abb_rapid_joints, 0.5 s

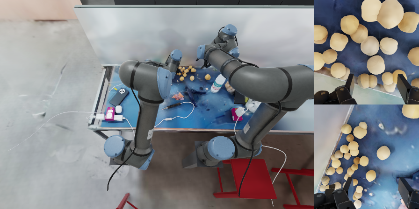R joints -82 -107 -97 -57 106 67, 623 -256 185, 11 29 -95, -84 -48 -24, 67. L joints 251 -128 -93 -29 108 137, 687 -6 58, 42 19 -89, -44 90 -2, 66. Camera -142 42 952, 47 2 -88, 2 -100 -1
T_ROB_R: MoveAbsJ [-82.4,-107.1,-96.8,-57.0,106.1,67.1], vmax, fine, tool0;
T_ROB_R: g_MoveTo 66.7;
T_ROB_L: MoveAbsJ [251.5,-127.7,-92.8,-28.6,108.1,137.3], vmax, fine, tool0;
T_ROB_L: g_MoveTo 65.6;

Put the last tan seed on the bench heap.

T_ROB_R: g_MoveTo 66.1;
T_ROB_L: MoveAbsJ [249.9,-118.7,-95.6,-28.6,108.2,136.8], vmax, fine, tool0;
T_ROB_L: g_MoveTo 65.7;
